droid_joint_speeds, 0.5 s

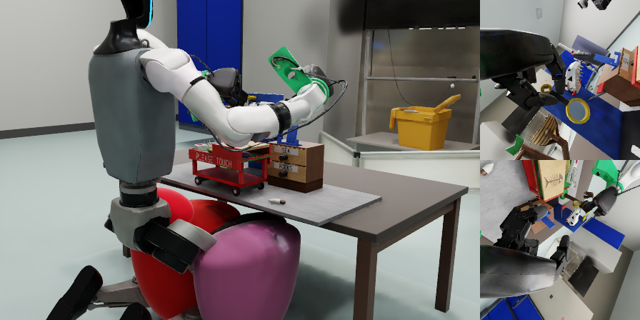R joints -21 -43 -6 18 21 -21 33, 323 -176 290, 12 90 -41, 68 22 70, 60, tips -1 50 135, -3 119 128, -42 41 60. L joints -101 53 -129 4 23 18 41, 409 93 235, 82 10 -57, -11 99 2, 10, tips 7 -79 126, 3 -96 123, -42 -40 59. Camera -521 -933 352, 66 72 -20, 74 -67 0

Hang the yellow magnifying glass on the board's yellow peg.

[0.00, 0.00, 0.00, 0.00, 0.00, 0.00, 0.00, 0.30, 0.000, 0.000, 0.000, 0.000, 0.000, 0.000, 0.000, 0.000, 0.000, 0.01, -0.02, 0.01, 0.03, -0.01, -0.01, 0.00, 1.00, 0.000, 0.000, 0.000, 0.000, 0.000, 0.000, 0.000, 0.000, 0.000]
